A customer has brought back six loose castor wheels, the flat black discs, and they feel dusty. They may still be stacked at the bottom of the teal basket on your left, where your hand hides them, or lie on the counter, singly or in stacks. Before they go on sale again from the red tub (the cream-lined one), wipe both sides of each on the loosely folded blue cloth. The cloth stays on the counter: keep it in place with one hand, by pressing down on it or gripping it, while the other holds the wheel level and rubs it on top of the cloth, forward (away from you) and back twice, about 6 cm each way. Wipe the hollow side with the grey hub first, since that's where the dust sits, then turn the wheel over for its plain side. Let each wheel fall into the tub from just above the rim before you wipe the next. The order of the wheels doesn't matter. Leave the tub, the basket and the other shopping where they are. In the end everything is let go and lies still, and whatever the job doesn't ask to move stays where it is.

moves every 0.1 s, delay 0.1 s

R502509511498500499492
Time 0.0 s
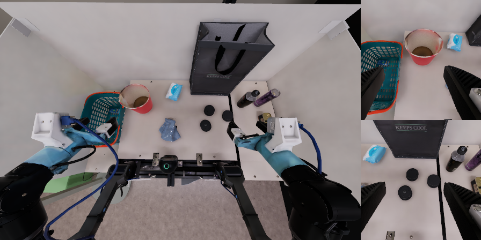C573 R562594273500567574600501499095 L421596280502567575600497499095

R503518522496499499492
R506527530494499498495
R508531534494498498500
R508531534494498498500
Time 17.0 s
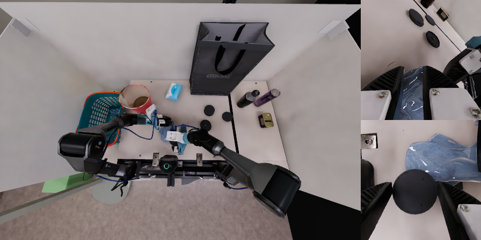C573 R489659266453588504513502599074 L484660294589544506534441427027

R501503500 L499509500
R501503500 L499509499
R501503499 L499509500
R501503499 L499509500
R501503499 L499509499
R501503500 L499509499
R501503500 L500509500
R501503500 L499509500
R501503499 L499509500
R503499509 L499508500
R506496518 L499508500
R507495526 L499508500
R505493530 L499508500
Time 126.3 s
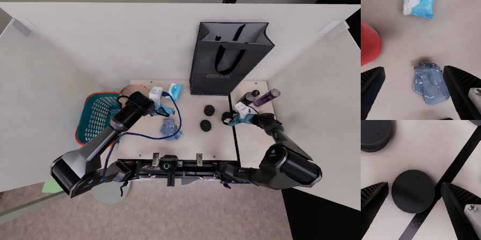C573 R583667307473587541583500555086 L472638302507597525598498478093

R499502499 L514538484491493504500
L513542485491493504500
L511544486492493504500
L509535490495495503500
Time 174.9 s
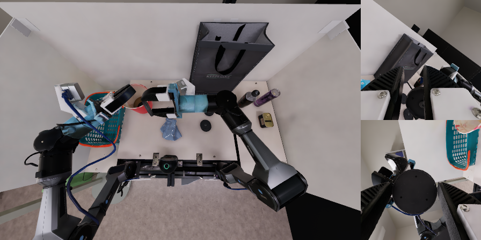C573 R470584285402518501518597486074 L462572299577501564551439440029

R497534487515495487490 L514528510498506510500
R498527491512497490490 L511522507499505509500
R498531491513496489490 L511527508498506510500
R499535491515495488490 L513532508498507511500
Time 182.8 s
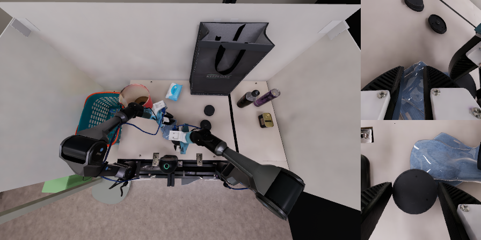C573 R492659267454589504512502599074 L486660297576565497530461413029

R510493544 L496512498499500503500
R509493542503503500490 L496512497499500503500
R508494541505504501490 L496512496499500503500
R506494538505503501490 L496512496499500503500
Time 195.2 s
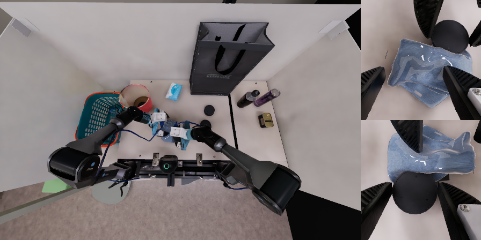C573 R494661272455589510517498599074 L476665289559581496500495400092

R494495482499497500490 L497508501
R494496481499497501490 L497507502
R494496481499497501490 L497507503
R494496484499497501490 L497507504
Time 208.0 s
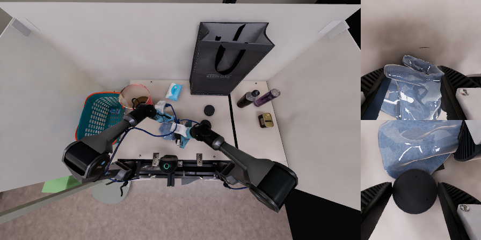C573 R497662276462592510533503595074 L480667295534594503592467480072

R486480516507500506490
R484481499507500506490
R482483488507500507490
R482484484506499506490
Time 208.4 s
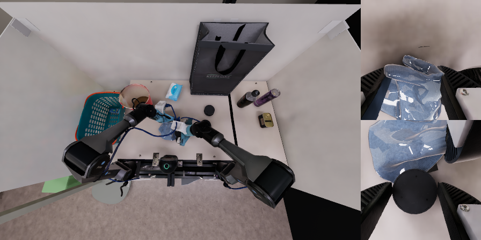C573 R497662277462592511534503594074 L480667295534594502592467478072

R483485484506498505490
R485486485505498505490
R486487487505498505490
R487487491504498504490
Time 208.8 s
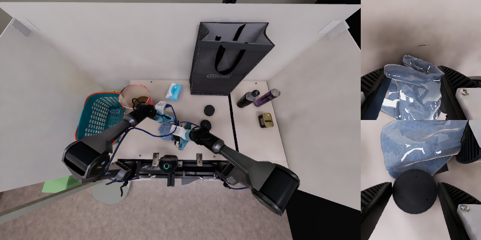C573 R495662272461591513535501594074 L480668295534594502592468477072

R488488492504498504490
R488488491504497504490
R488488489503497504490
R488488488503497503490
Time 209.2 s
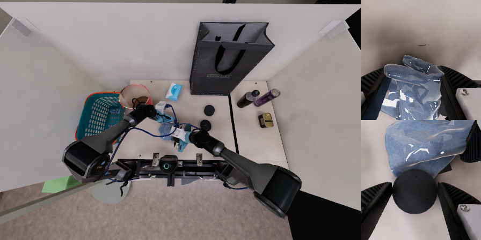C573 R495662270460591515536500593074 L480668295534594502592468477072

R488489487503497503490
R488489489503497504490
R488488490502496504490
R488488491502496504490
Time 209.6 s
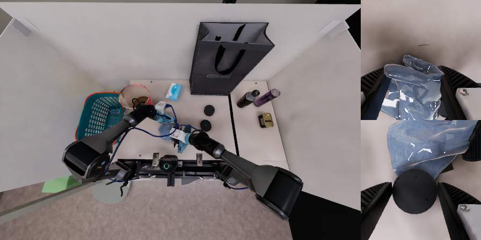C573 R494662270461590517536499593074 L480668294533594502592468477072

R488488491502496503490
R488488491502496504490
R488488491502496504490
R489489494502496503490
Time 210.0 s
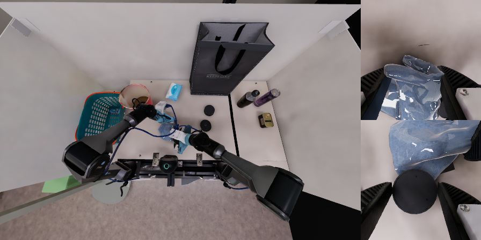C573 R494662268460590516535499594074 L480668294533594502592468477072

R490490497501498503490
R492492502501500503490
R494493506502501503490
R495494507502501502490
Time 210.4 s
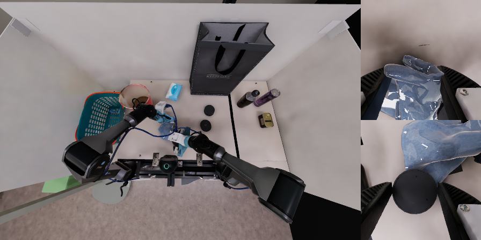C573 R493661265460591514532500595074 L480668294533594502592468478072

R495494507502501502490
R496495506502501502490
R496496506502501502490
R497497505
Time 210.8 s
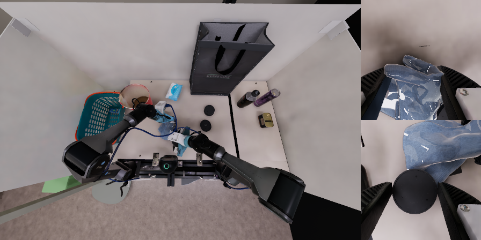C573 R492661266459590514532500595074 L480667295534594503592468480072

R498498505
R500499504 L501500497
R501500503 L500500497499503501490
R501500502 L500500497499503501490
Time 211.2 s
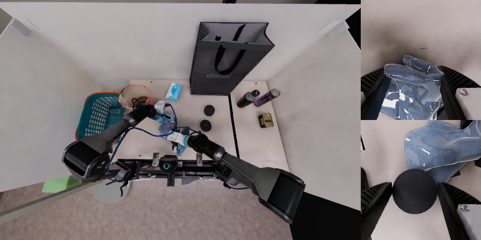C573 R491660266458590515532499595074 L480667296534594503592467480071

R501500502 L500500497
R501500502 L500500497
L500500497
R498500503 L500500498
R494500504
R497499513
R502501521
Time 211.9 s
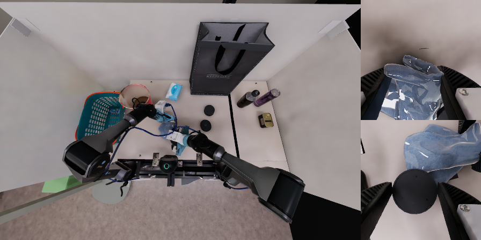C573 R490659268457589516532499595074 L480667296534594503592468479071

R507499532
R510498539
R510501526498500498490
R509503520498500498490
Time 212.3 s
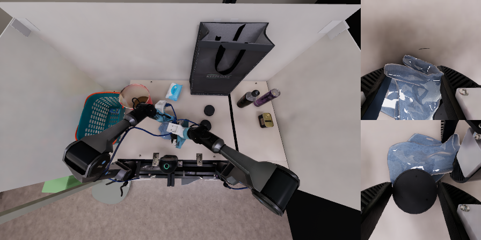C573 R491656279456588517532498595074 L480667296534594503592468479071

R508505519498500498490
R505507504498500498490 L500500498
R502509491 L500500497
R499512475 L501500497
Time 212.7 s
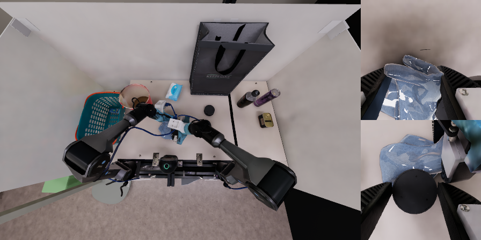C573 R491656281456588516532499595074 L480667296534594504593467481071

R497514463 L501500497
R499514466498499497490
R501514466496497496490
R504514467495498496490 L501500503500497499490
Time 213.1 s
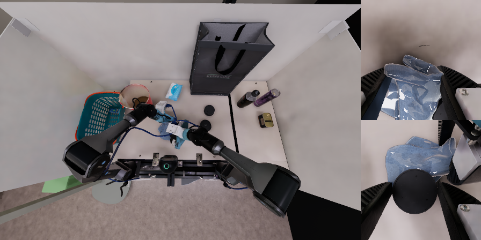C573 R488657275454587520534497594074 L480667295533594502592468476071

R508513482496498496490 L500500503500497499490
R512511499496499495490 L500500503
R514506517497498495490 L499500502
R516503530496500496490 L499500502
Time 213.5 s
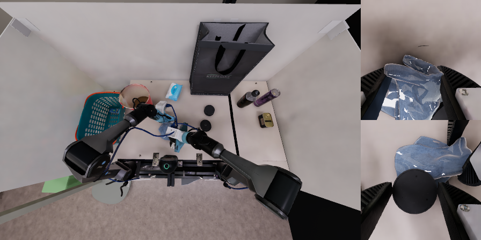C573 R489657273455588517531497595074 L480667295534594502592467480071

R513504526497501497490
R512506523497501497490
R510507519497500497490 L499501498
R507509506498500497490 L500501497
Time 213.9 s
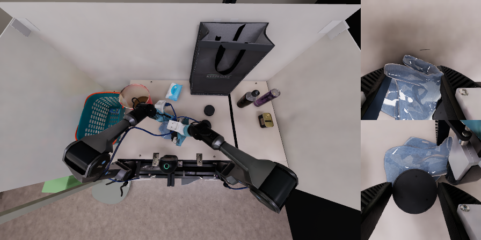C573 R491656280456588515531500595074 L480667297534594504593467482071

R504510492 L500501496500503501490
R501512481 L501501496500503501490
R501513476 L501500496
R501513474 L501500498
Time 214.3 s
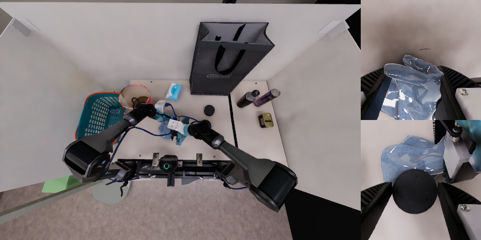C573 R490656279455588518535499594074 L480667296533594503592468478071

R502514473498497497490
R502514473497497496490 L501500502500497499490
R504513477496497496490 L501500503500496499490
R506513477495498495490 L500500503500496499490
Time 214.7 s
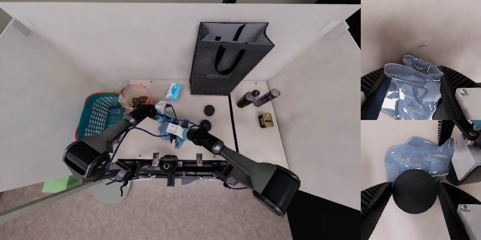C573 R489657275454587520534497594074 L480667295533594502592469476071

R507514478495498495490 L500500502500497499490
R507514477496498495490
R507514478496498495490
R508513478496498495490
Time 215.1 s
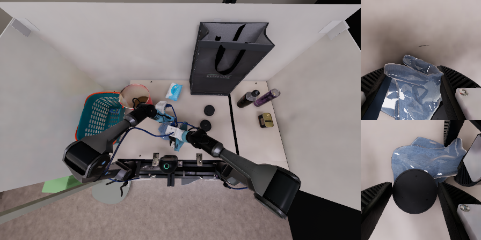C573 R488657272454587519534497594074 L480667295533594502592468478071

R509513481496498495490
R510513484496499495490
R510512487496499495490
R510512488496499495490
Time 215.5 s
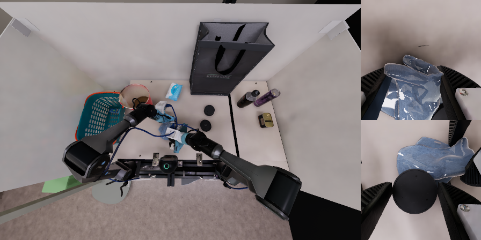C573 R487657271454587519534497594074 L480667295534594502592468479071

R510512488496498495490
R510512488496498495490
R510511489496498496490
R509510490496499496490
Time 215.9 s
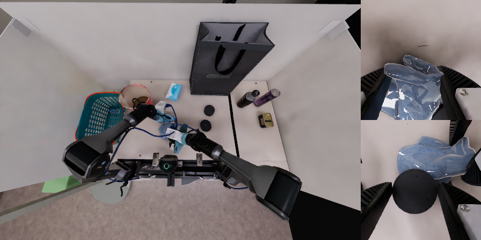C573 R488658270455587519534497594074 L480667295534594502592468479071

R508509492497499497490
R507508493497499497490
R506508493497499497490
R506507494497499497490
R506507494497500497490
R505507494497500497490
R505506494497500497490
R505506495498500498490
R504506495498499498490
R504505496
R504504496
R503504496
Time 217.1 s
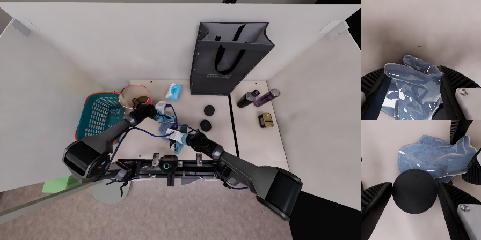C573 R488658270455587519533497594074 L480667295534594502592467479071

R503504496
R503504496
R503504496
R503504496
R503504497
R503504497
R503504496
R502504496
R502504497
R503503497
R503503497
R505495496 L500497500500500500524
R507487495 L500495500500500500524
R505478496 L499495500500500500518
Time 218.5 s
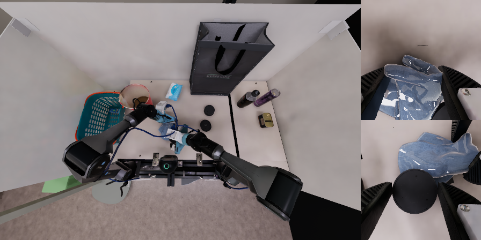C573 R492660266459590513531501595074 L481667294534594502592467479091

R496466507503501503490 L499495500
R481449521509503509490 L496487500
R473441529512504513490 L493479499
R472441529513504514490 L488466497
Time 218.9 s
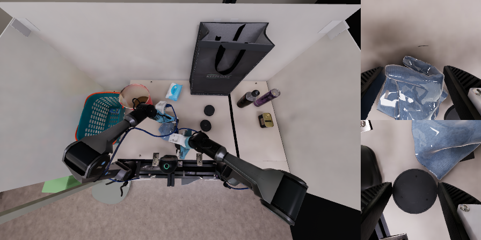C573 R497657261468595504530506595074 L480666295534594502592467479093

R473444528512503514490 L485456496
R470447526509507516490 L487455496500499496500
R466448525505511519490 L490458496501498492500
R462449526502516522490 L495461496502496488500
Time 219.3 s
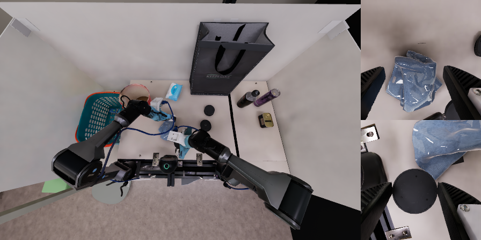C573 R496651261467594504533507594074 L476654295537593504591464481093

R459448526499520525490 L501461495502496485500
R457446527497522526490 L503462494502496484500
R458445528496522526490 L503462494502497484500
R459444530496522526490 L503460494504497484500
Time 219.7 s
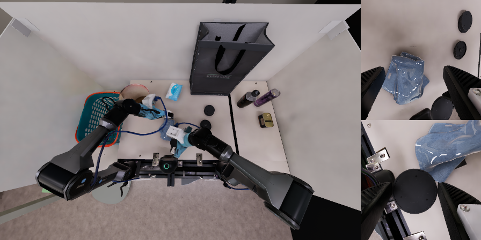C573 R490645261456590499548524584074 L476643296552585511585450485093

R461444531496522525490 L502459494504497484500
R463443532496522524490 L501459494505497484500
R464442533495523524490 L501458495506497484500
R466441534495523524490 L500458494507497484500
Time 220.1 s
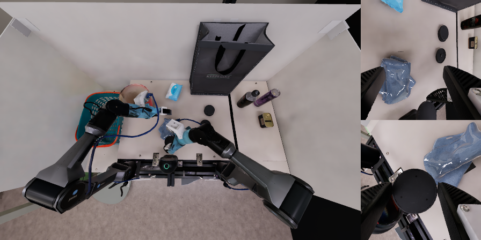C573 R484637262444583496559543568074 L476631297564574520576437487093

R467440536495522524490 L500458494507498485500
R469438537495522524490 L499458493508498486500
R471436537495521523490 L499457493509499486500
R473435538495521523490 L499457491510499486500
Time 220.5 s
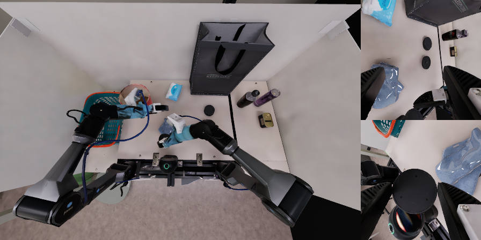C573 R478629265432573494562562548074 L475619298573561530567427486093

R475434538494521523490 L498457491510499486500
R477432539494521524490 L497456490511498487500
R479431539494520524490 L497456490511498487500
R482430539494520523490 L495455490512498488500
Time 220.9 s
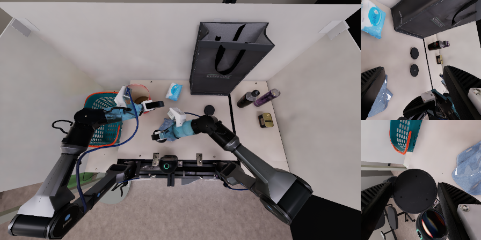C573 R473619269421561494557578527074 L473606299579546541557420480093

R484429538493519523490 L494455490513498488500
R487429537493519523490 L492453491514497489500
R490428537492518523490 L491451490515496489500
R493427536491518523490 L491449490516496488500
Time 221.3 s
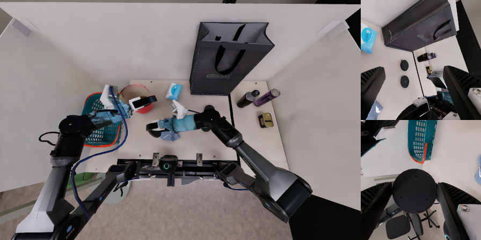C573 R470607273411546496546589505074 L469592299579529554549417473093

R496426536491518523490 L490447490516496488500
R499425538491518524490 L491447486517497489500
R502424539491517524490 L492448482517497490500
R504426539493516523490 L496457478516499492500
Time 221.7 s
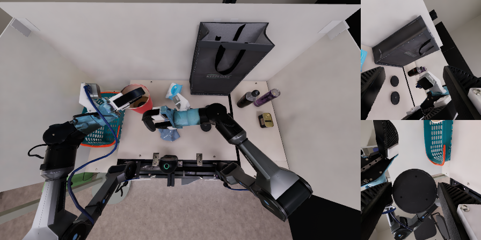C573 R469594278404529500529594483074 L464577299576509564541417463093

R505431536495515521490 L500468477513501494500
R505437533497514518490 L502477479510502495500
R505445529499512515490 L504483481508503497500
R506450527501511513490 L504486483507503498500
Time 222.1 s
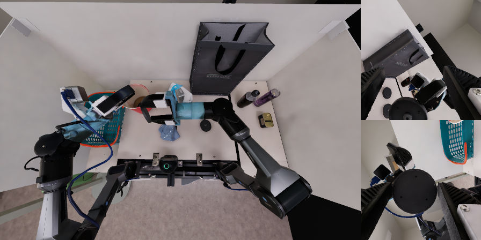C573 R469583283401515504513594470074 L462569295574497567537418455093

R506453525502511512490 L505488484506503499500
R506455524503511511490 L506490485505503499500
R506457523503511510490 L506491486505504499500
R507458522503511509490 L505492487505504499500
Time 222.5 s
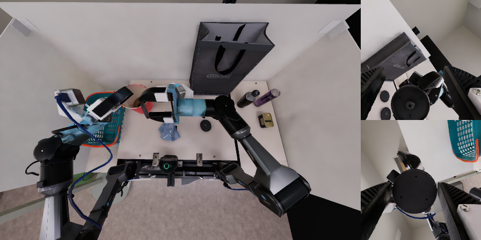C573 R469579285401509505507594466074 L462567294574494567536420453093

R507459522503511509490 L505492487504503499500
R507459523503511509490 L506492486504503500500
R507460522504510509490 L506492486504504500500
R507463521505510507490 L506493488504504500500
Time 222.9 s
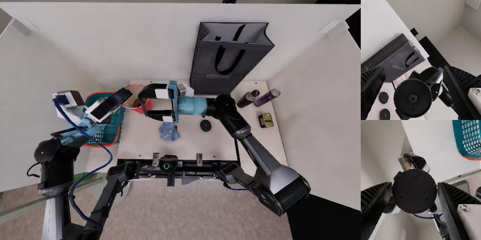C573 R469576286400505506503593463074 L461566293573492567536420451093

R507466520505510506490 L506494489503504500500
R507467518505510506490 L507494489503504500500
R507468518506510506490 L507494490503504500500
R507469517506510505490 L507494490503504500500
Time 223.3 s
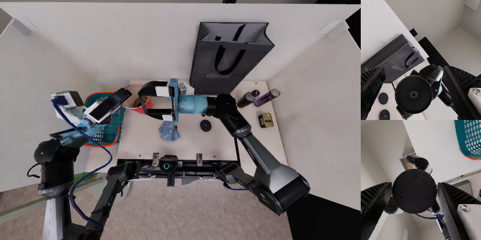C573 R469575287400504506502592462074 L461566292574491567535421450093

R507469517506510505490 L506496491502503500500
R506473516505509504490 L504497494
R505480512504507503490 L502499497
R504488507502504502490
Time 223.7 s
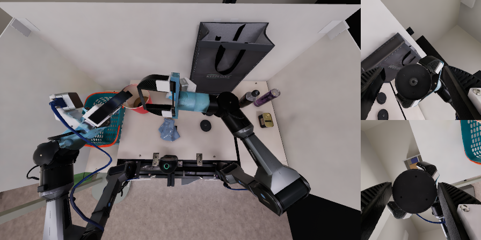C573 R470569290401501513496594466074 L463565290575490565534422448093

R502494504
R501498502
hold
hold
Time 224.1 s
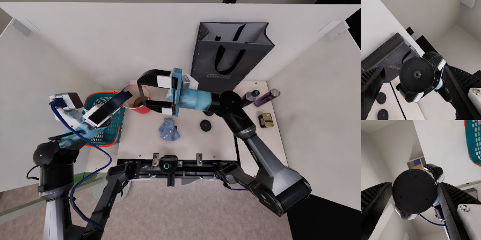C573 R471568291401500514495594466074 L463565290575490565534422448093

hold
L507501502
R500501500501499501490 L513502503
L513502504
L509502507
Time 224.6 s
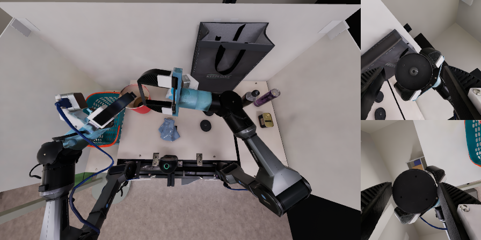C573 R471567292401499515494594467074 L467565289577490563532421447093

R499503499 L507502507500498501500
R499504499 L506502507
R499504499 L505502507
R499504500 L505503507
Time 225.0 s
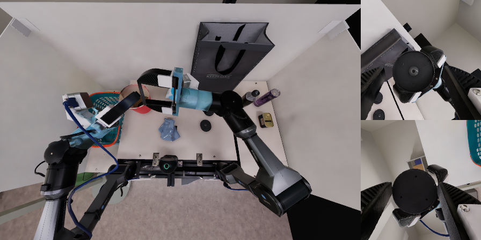C573 R471567291401498514494595468074 L470565290577489563533422447093

R499503501 L505503507
R499503501 L504503507
R500502501 L502503507
L500503507
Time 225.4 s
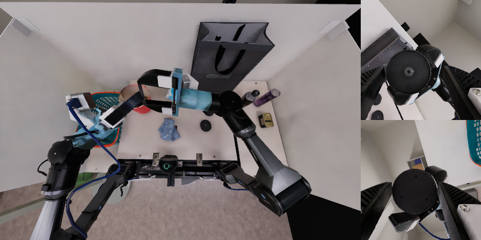C573 R471568291401498514494594468074 L472565290577489563533422446093

L499504507
L499503506
L499503506
L499503506
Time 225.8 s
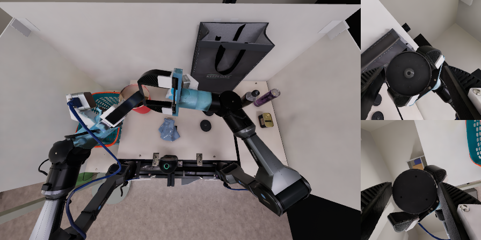C573 R471568291401498514494594468074 L472565290576489564533422447093

L499502504
L500501503
hold
hold
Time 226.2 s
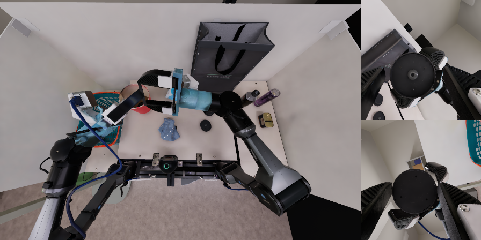C573 R471568291401498514494594468074 L471566292576490565534422448093

hold
hold
L500499499501500500462
L500499500501500500462
